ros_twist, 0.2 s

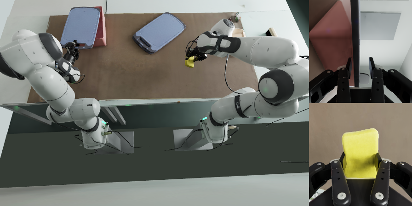R 374 -255 103, 6 37 -93, -15 -92 -37, 51. L 536 522 106, 97 -25 0, 0 1 100, 36. Camera -289 23 1041, 36 -2 -93, -4 -100 1

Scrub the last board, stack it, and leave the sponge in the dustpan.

right_twist: {linear: {x: 0.000, y: 0.000, z: 0.000}, angular: {x: 0.00, y: 0.00, z: 0.00}}
right_gripper: {position: 0.011}
left_twist: {linear: {x: 0.002, y: 0.001, z: 0.000}, angular: {x: 0.00, y: 0.00, z: 0.00}}
left_gripper: {position: 0.036}
